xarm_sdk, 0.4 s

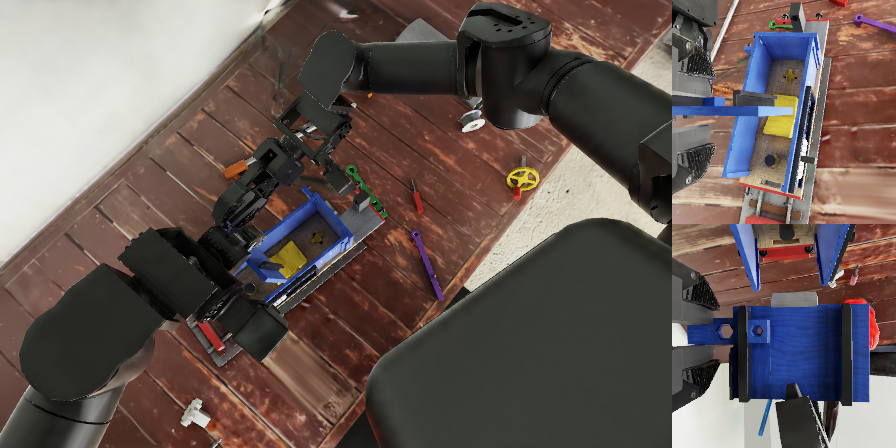R 456 17 234, 5 97 -25, 12 24 96, 18. L 380 40 292, 15 -26 -95, 5 96 -26, 26. Camera 180 48 953, 18 -20 -96, -75 -66 0
right.set_servo_cartesian([456.5, 17.5, 234.1, 104.5, -5.8, 175.6])
right.set_gripper_position(185)
left.set_servo_cartesian([380.1, 40.1, 292.0, -164.8, 9.0, 179.6])
left.set_gripper_position(267)

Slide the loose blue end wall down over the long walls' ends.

right.set_servo_cartesian([456.6, 17.5, 234.3, 104.5, -5.8, 175.6])
right.set_gripper_position(0)
left.set_servo_cartesian([380.1, 36.4, 280.1, -164.7, 8.8, 179.6])
left.set_gripper_position(229)
